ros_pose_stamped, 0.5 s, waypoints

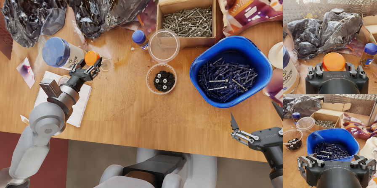R 303 -325 167, 78 25 -58, 32 -95 2, 102. L 481 211 152, 80 -9 -60, -11 -99 -1, 61. Camera 295 -206 732, 7 34 -94, 3 -94 -34
right_pose: {position: {x: 0.3032, y: -0.3252, z: 0.1668}, orientation: {x: -0.877, y: -0.146, z: -0.453, w: 0.067}}
right_gripper: {position: 0.1018}
left_pose: {position: {x: 0.4815, y: 0.2114, z: 0.1523}, orientation: {x: 0.893, y: -0.053, z: 0.447, w: 0.023}}
left_gripper: {position: 0.0607}

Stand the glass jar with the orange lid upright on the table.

left_pose: {position: {x: 0.5120, y: 0.1601, z: 0.1047}, orientation: {x: 0.893, y: -0.045, z: 0.447, w: 0.019}}
left_gripper: {position: 0.0464}
